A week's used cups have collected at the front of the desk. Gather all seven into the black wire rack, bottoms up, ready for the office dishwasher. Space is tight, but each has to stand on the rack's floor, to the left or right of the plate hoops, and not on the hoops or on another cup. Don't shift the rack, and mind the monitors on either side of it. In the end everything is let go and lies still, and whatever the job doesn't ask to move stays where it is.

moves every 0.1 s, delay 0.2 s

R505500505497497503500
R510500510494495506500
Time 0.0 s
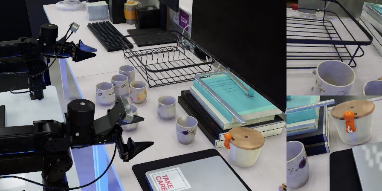C529 R503636444594514531528519406088 L453634573599513506508482402088

R519494519492491507500
R526490524491490507500
R529490527490489508500
R529491527490489508500
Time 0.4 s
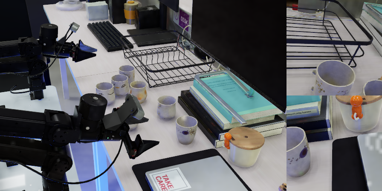C529 R509638450588531536533514407088 L453634573599513506508482402088

R526494525489489509500
R522498523489489510500
R517500519488489511500
R514501516488488512500
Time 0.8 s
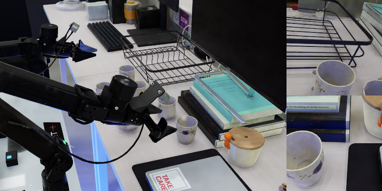C529 R519636459578547541544506410088 L453634573599513506508482402088

R510501513488488513500
R507502511489489513500
R505503509489489513500
R503503507488489513500
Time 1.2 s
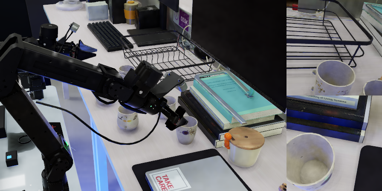C529 R525636464564564543555501416088 L453634573599513506508482402088

R501503506488488513500
R500503505488488513500
R499503505489488514500
R499502505489489514500
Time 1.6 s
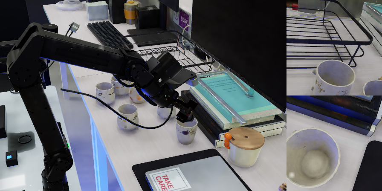C529 R527636466547579539565498424088 L453634573599513506508482402088

R499502505490490512500
R498502505492491510500
R497502502495495506500
R497501500497498503500
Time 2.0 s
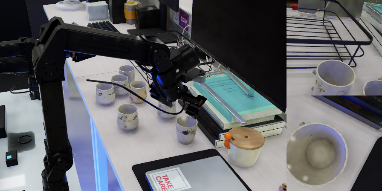C529 R529637469531589534574500433088 L453634573599513506508482402088

R498499499
hold
hold
hold
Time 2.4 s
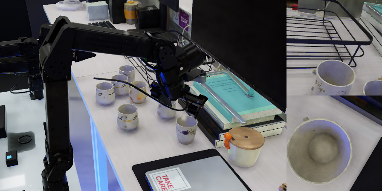C529 R528637468528590532575500434088 L453634573599513506508482402088

hold
hold
hold
R502508504
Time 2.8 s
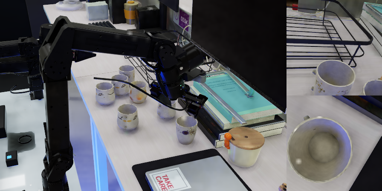C529 R528637468528590532575500434088 L453634573599513506508482402088

R504515509
R507524513
R510529514
R512530513
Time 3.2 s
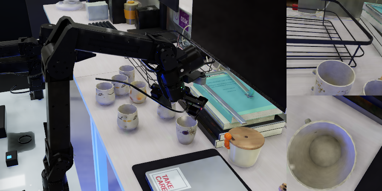C529 R529642471527591532576500435088 L453634573599513506508482402088

R512528512
R510522510
R508517508
R506511505
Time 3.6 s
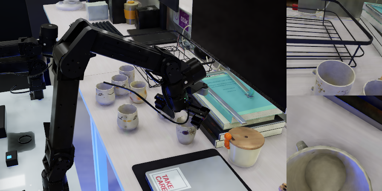C529 R532653475527591532576500435088 L453634573599513506508482402088

R504508503
R503505502
R501504502
R501502501501501500460
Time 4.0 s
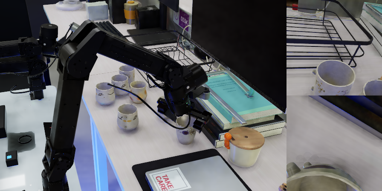C529 R534656477528591532576500435088 L453634573599513506508482402088

R501501500501501500460
R500501500501501500472
R500501500501501500483
R500501500501501500483
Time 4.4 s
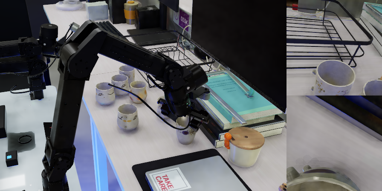C529 R534656477528591532576500435064 L453634573599513506508482402088

R499501500501500500483
R499494500 L506497499497501501500
R498487500 L513495499493501503500
R498474500 L524484497490502501500
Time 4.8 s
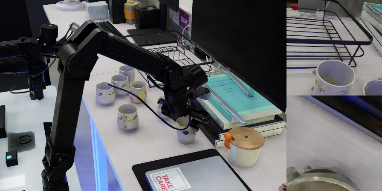C529 R534656477528590532576500435064 L454635573599516506509481402088

R500461502 L532475496488502499500
R499457509 L535472496487502499500
R495461515502500500490 L535473496487501500500
R491472526508500502490 L532477496486501501500
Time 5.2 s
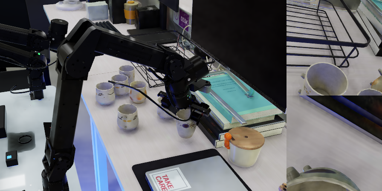C529 R534646477528590532576500435064 L464632572597523500508467406088

R490479532513500502490 L530480496486502502500
R489484537516500503490 L526483496486502502500
R491482540518500502490 L524483496486502502500
R491482541519500502490 L521485497486502503500
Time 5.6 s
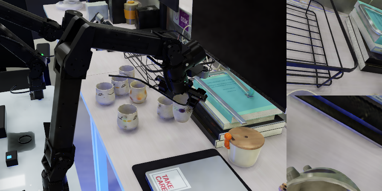C529 R531640486525588540575508435064 L474627571596528496509454412088

R491482541519500502490 L519487497486503503500
R491481542519500501490 L517490497486503504500
R491480542520500501490 L515491497486502504500
R491479541520500501490 L513491497486502504500
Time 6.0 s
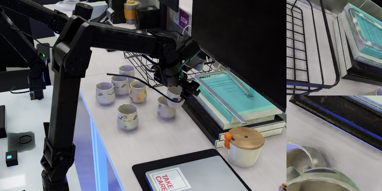C529 R527636502521579558574526438064 L483622570594531487510438422088

R491478541520500502490 L512492497486502505500
R491478541520500502490 L511492497486503505500
R491478541520499501490 L509493497486503504500
R492479541520499501490 L508494497485502504500
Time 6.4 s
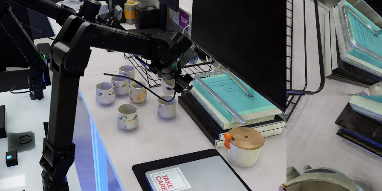C529 R523632516519565573572542444064 L488620569592534480513426434088

R492480541520499502490 L507493497485502505500
R491480540520500502490 L507493498486503505500
R491479539520500502490 L506494498486503504500
R493479536520500501490 L505495497486503504500
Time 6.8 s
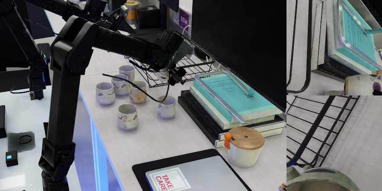C529 R519629530517549585569555454064 L491618569589536471517416448088

R494480532520499501490 L504494497486503504500
R495480526520499501490 L504494497486503505500
R495481522520500501490 L504494497486502505500
R496481518520500501490 L503495498486502505500
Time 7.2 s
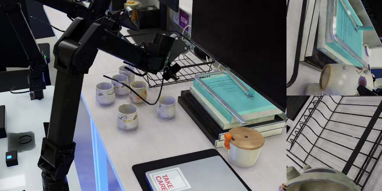C529 R516626540516534593567565465064 L493618569586535464520410460088

R497481516520500501490 L503495498486503504500
R498482513520500501490 L502495498486503504500
R498482511520500500490 L502494497486503504500
R498483509520500500490 L503493498486503504500
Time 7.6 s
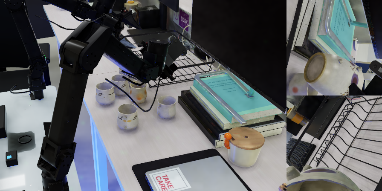C529 R515624546516515598563575479064 L495617568583534456526407476088

R499482508521500500490 L503493498486503504500
R499482506521501501490 L503494498486503504500
R499483505520501501490 L503493498486503504500
R499482505518502500490 L503492498488502503500
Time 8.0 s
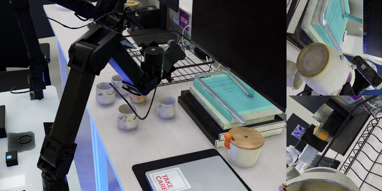C529 R514623550515495599560580495064 L496617568580532448532406492088

R499483505516502500490 L503492498490502502500
R500482503511502499490 L502493498494502500500
R501484500507501498490 L501494499497501499500
R502486499505501497490 L500494499
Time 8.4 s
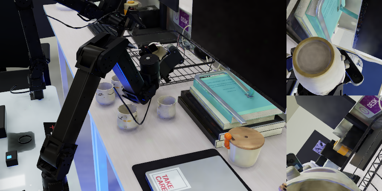C529 R513622553516479596557582508064 L497616568577528443537407505088

R502487499504501497490 L500495500
R502489499504501497490 L499496500
R502489499504501498490 L499496499
R501491499503501498490 L500496499
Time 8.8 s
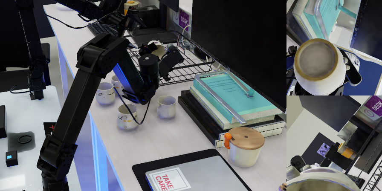C529 R513621553516477596557581510064 L497616568577527442537407506088

R501495499 L500497499
R501497499 L499498500
R501498500
R500498500
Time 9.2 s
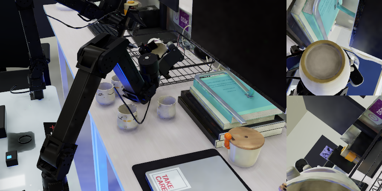C529 R513619553516475595558580512064 L497615567577527442537407506088

hold
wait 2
L509502492
L518505485
L527509479
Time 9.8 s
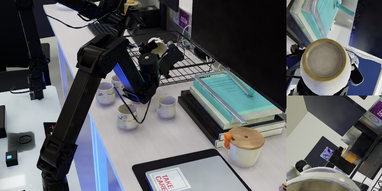C529 R513619553516474595559580512064 L498615567577526442536407506088

L530511479
L520507487
L519506489
L523507486
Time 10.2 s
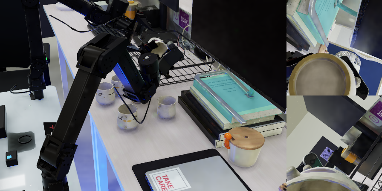C529 R513619553516474595559580512064 L506618558576527441536407505088

L520508486
L513505492
L507502499500498500460
L504502501500498500460
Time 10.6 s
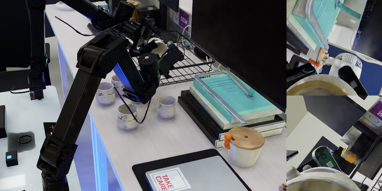C529 R513619553516474595559580512064 L512620554576527441536407505088

L502502501500498501472
L502502501500499501485
L502502501500499501485
L502502501500499501485
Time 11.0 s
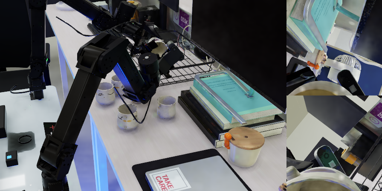C529 R513618552517474595559580512064 L513620554577526442536407505062

R499501500499500501525 L501502501
R499501501499500501525
R499502501500500500519
R500503501
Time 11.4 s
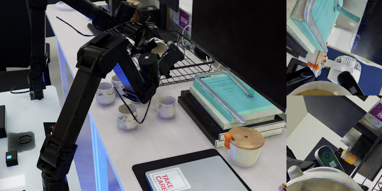C529 R513618552517474595559580512084 L513621555577527443537407506062

R500503501
R501503501
R500503501
R501502494498500500500 L499499506502500500490
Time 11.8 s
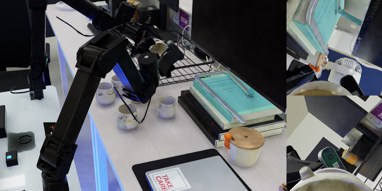C529 R513618552517474595559580512088 L513621555577528443537407506062

R502500487497499499500 L497499513504499501490
R489499488492498496500 L497501526508496504490
R477496492489498494500 L496502535512494507490
R465499504486497493500 L497503540515493508490
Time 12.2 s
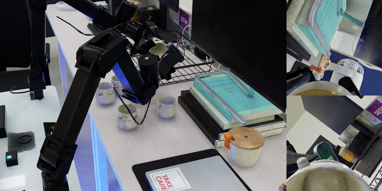C529 R513619549517478596560580508088 L513621559577532445540408503062

R462504513485497493500 L497506540515493509490
R467511516484498493500 L498508540515493510490
R472514514485499494500 L499511540515493511490
R477515511485499494500 L498512540515494511490
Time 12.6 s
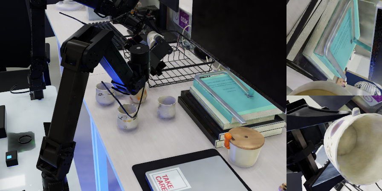C529 R499619552511493599567574498088 L513621573578547459548413492062

R479513510485499493500 L497511540515494511490
R483511508486499493500 L497510540515493511490
R485511507486498493500 L497510540515493511490
R487511506486498493500 L497510540515494511490
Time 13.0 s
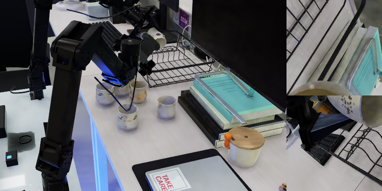C529 R491624557509511599573567486088 L513623588574563475560422481062

R488510505486498493500 L497510541515493511490
R489510504486499493500 L497509541515493511490
R491509503485499493500 L497508541515493511490
R492508502485498493500 L496508541515493511490
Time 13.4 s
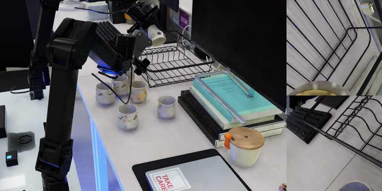C529 R486629559508527596578558477088 L514626603567574493570434474062

R493507501485498493500 L495508541515493511490
R493507501486498493500 L495508539515493511490
R494507501486498493500 L495507536515493511490
R495508500485498494500 L495506531515493511490
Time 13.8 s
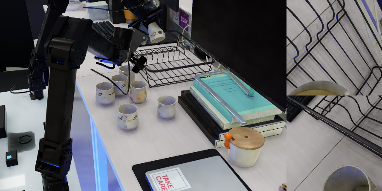C529 R483631560509542590584546470088 L514628617558580512579447469062

R496510499484498494500 L495505527515492511490
R496510499484498494500 L494504523515492511490
R496509499484498494500 L494503519515492512490
R496509498484498494500 L494502515515492512490
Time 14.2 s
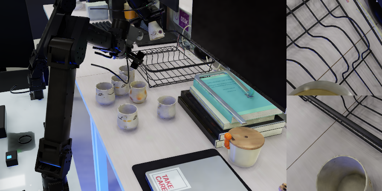C529 R481632561511556582588533466088 L514629628547583531587462469062

R496508497484498494500 L494502514515492512490
R497508497485499494500 L493502514515492512490
R497508497485499494500 L492501513516492512490
R497508497484498493500 L492500512516491512490
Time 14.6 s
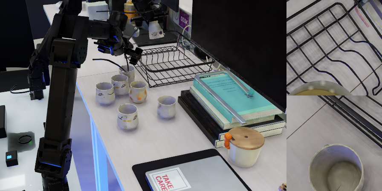C529 R480634561514569571591519463088 L514630632534581548593478471062

R497508496484498494500 L492499512516491511490
R497508496486499495500 L492499512514492510490
R497508496488499496500 L491499513512492509490
R498506496492500498500 L492498509508494506490
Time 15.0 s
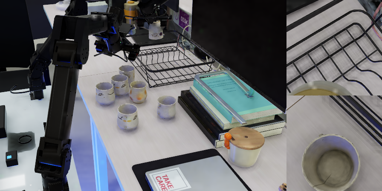C529 R479635562519578559593505464088 L514631635521575563597494475062

R499504496496500499500 L492498506505496504490
R500502497 L493497503504498503490
L494496504504498503490
L494496504503498502490
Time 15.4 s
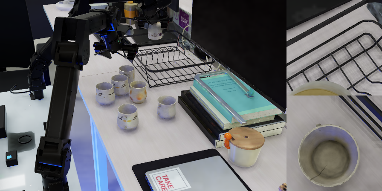C529 R479637561521581554593500464088 L514631636517572567597498478062

L494496504503498502490
L495498502502499502490
L496499502
L497499501
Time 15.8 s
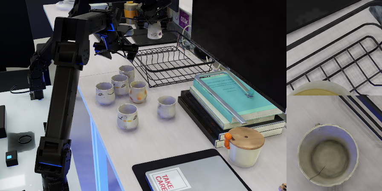C529 R479637561521581554593500464088 L513631637515571569598500479062

L498497500
L500497500
hold
hold
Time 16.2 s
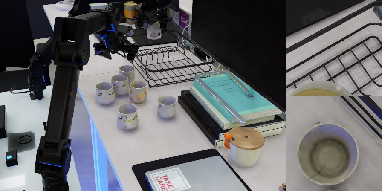C529 R479637561521582554593500464088 L512631637514571569598500479062

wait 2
R503507504 L501509508
R506514509 L502518516
R509523515 L504528521
R510527518 L505534522
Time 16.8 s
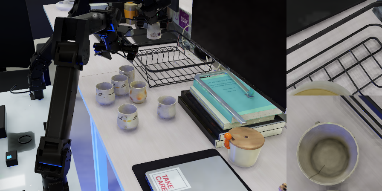C529 R479639562521582554593500464088 L512633639514571569598501479062

R507518514 L506529513
R506516515 L507529509
R507519519 L507531510
R506521518 L507532507
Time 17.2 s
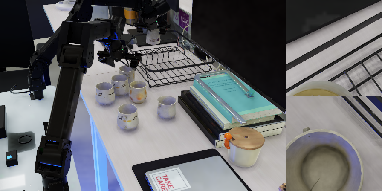C529 R482647566521582553593499463088 L512642646514570570598501480062

R505519513 L505529504
R504509510 L504519502
R503505509 L504514500
R501503506 L503512499
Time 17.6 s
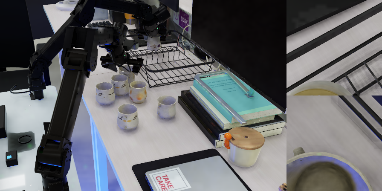C529 R483655571521582552593499463088 L513650648514570570598501480062

R501503505 L503510499
R501501504501499501460 L503508499499500500514
R501500504501499501460 L502508499499500500510
R501500503501499500472 L501507499499500500507
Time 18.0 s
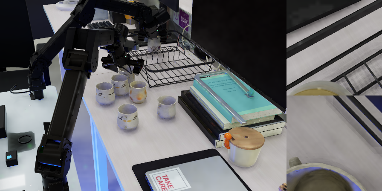C529 R484656571521582553593499463075 L514652648514570570598501480063

R500501502501500500485 L501507499
R500501502501500500485 L501507499
R500501501501500501485 L500506499
R500494501 L500498495
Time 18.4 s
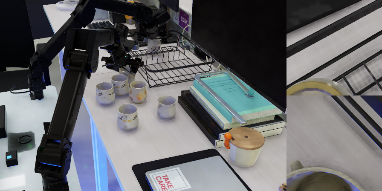C529 R484656572521582553593499464063 L514652648514570570598501480071

R500487500 L499490491
R500473499 L495480483495501498500
R500462500 L494470476491501496500
R499459499 L491468473486501494500
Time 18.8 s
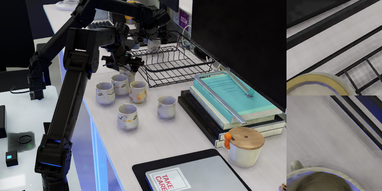C529 R484653572520582553593500464063 L513651646514572568598501479071

R499463498501500501490 L488472472483502494500
R499469497504501505490 L485475470481502494509
R500471497509503509490 L484476470481502493509
R504471497513504511490 L482477470481502493513
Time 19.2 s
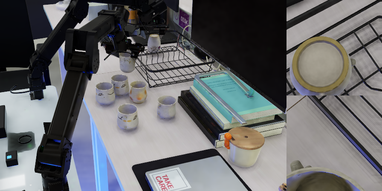C529 R484639573519581556593503464063 L510640635521582553597489478074

R509465500516505511490 L481478470481502494509
R510466502518505510490 L481480469481502494505
R509471502517504511490 L480481469481502494500
R508475502517504511490 L480481468481502494500
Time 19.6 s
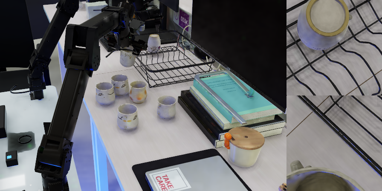C529 R487632571512575566589521460063 L504631625530589533595476480087

R507474502518503511490 L480480468481502494500
R507474502518504511490 L480480468480502494500
R506474503518503511490 L479481468480502494500
R505476503518504511490 L479481468480502494500
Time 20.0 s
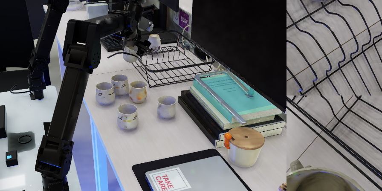C529 R491627571506564577583540460063 L497623614538592512592464485087

R504477502518503511490 L479480467480502494500
R504477502518503511490 L480480467480502494500
R504477502518503510490 L480481467480502494500
R504477502518504510490 L484484470481503493500
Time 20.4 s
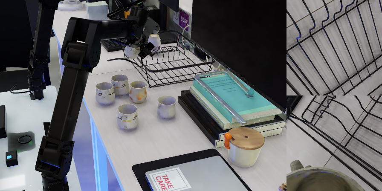C529 R493625571502550586573558464063 L490616604545589491589454494087

R503478502518504510490 L486485472480503493500
R503478502519503511490 L490488475480503493500
R502478501519503511490 L491489477480502493500
R502478501519503510490 L494490479480502493500
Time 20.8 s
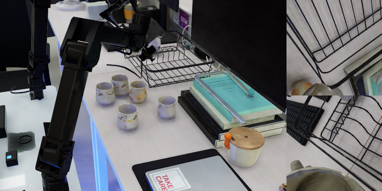C529 R495623571502535594562573471063 L485611595552580470584446503087

R502477501519504510490 L497490481480502493500
R502477500519504510490 L499492484480503492500
R502479500518503510490 L499493485480503492500
R503481500518504510490 L501493487480503492500
